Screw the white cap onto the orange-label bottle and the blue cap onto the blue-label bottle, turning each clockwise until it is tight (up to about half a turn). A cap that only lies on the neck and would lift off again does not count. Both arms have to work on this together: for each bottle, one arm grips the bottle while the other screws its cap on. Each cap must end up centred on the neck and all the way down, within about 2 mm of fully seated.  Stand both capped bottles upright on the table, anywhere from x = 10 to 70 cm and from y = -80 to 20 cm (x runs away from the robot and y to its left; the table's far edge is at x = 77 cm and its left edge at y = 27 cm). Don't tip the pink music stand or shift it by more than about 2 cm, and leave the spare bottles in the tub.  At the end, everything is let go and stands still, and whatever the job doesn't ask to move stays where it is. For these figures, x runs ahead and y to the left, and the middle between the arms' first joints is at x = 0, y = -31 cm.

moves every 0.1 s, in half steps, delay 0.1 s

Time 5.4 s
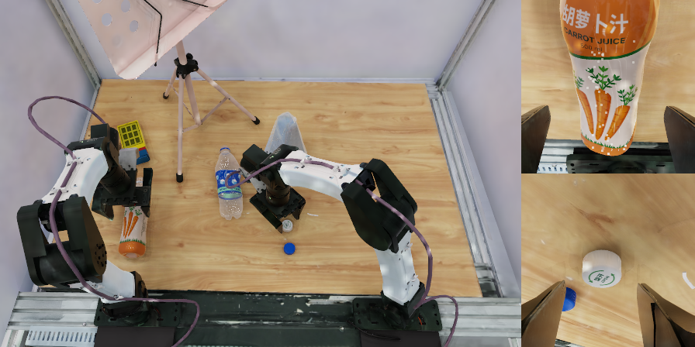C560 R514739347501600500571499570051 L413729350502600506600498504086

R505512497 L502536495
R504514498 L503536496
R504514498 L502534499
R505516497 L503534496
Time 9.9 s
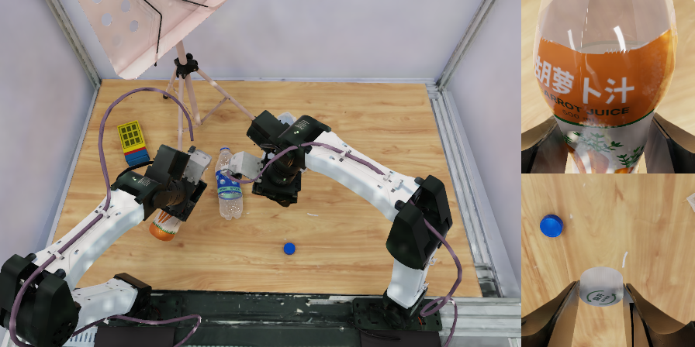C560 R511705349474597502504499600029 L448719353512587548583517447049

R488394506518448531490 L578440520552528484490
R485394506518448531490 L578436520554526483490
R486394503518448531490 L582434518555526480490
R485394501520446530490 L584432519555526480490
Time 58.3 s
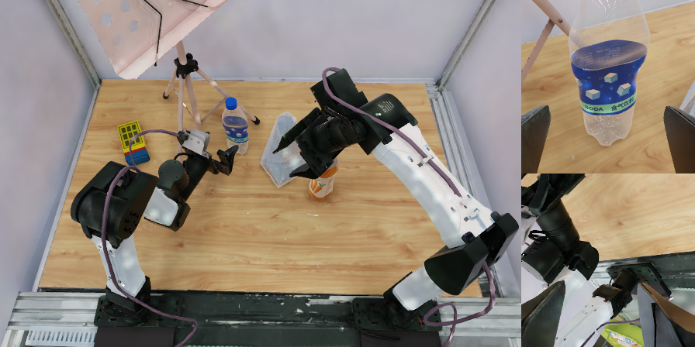C560 R512674355457585531562553442052 L472711397550492586587500450086

hold
hold
hold
hold
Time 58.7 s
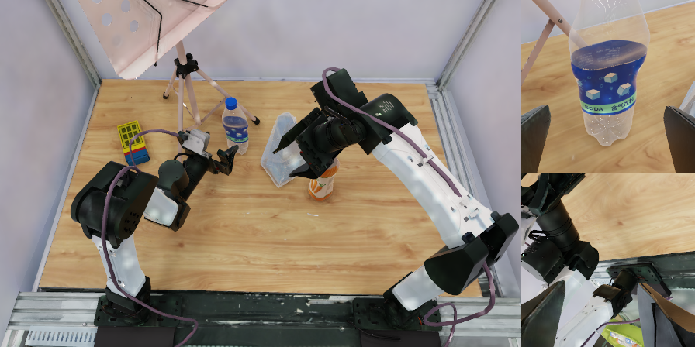C560 R512674355457585531562553442052 L472711397550492586587500450086

hold
hold
hold
hold
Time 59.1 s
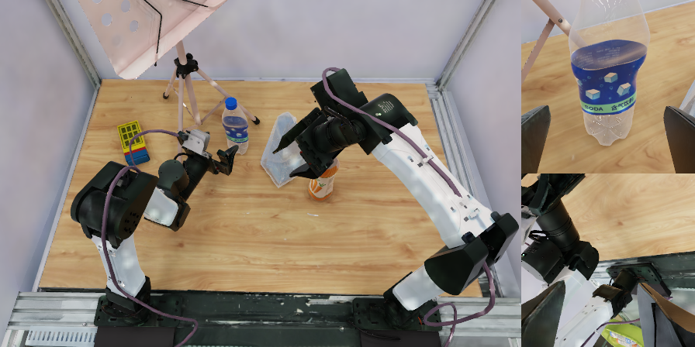C560 R512674355457585531562553442052 L472711397550492586587500450086

hold
hold
hold
hold
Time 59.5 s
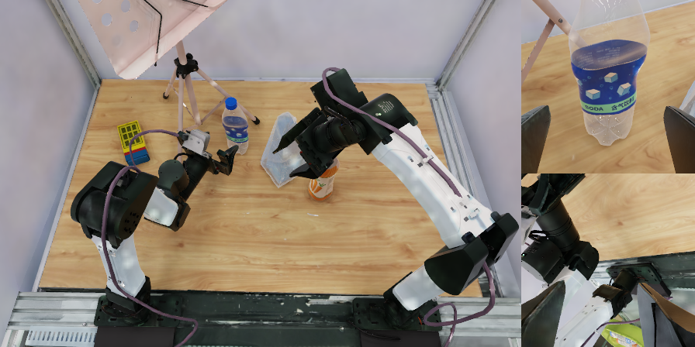C560 R512674355457585531562553442052 L472711397550492586587501450086

done
